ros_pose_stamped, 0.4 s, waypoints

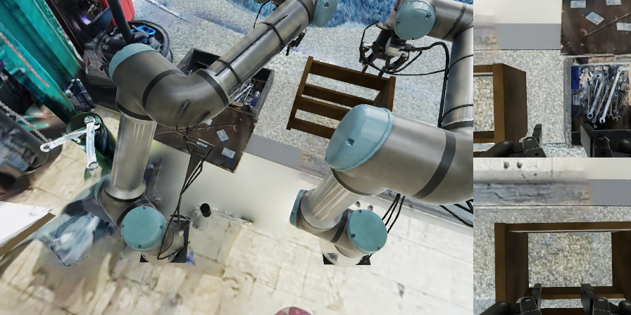R 492 -387 318, -1 1 -100, 34 94 0, 48. L 598 -94 316, -2 1 -100, 35 94 0, 48. Camera -169 49 977, 46 1 -89, 1 -100 0
right_pose: {position: {x: 0.4917, y: -0.3868, z: 0.3176}, orientation: {x: -0.170, y: -0.985, z: -0.001, w: 0.008}}
right_gripper: {position: 0.0483}
left_pose: {position: {x: 0.5976, y: -0.0942, z: 0.3156}, orientation: {x: -0.177, y: -0.984, z: -0.001, w: 0.010}}
left_gripper: {position: 0.0483}

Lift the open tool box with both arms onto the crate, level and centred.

right_pose: {position: {x: 0.5127, y: -0.2834, z: 0.3970}, orientation: {x: -0.174, y: -0.985, z: -0.004, w: 0.016}}
right_gripper: {position: 0.0482}
left_pose: {position: {x: 0.6229, y: 0.0077, z: 0.3962}, orientation: {x: -0.188, y: -0.982, z: -0.005, w: 0.016}}
left_gripper: {position: 0.0478}
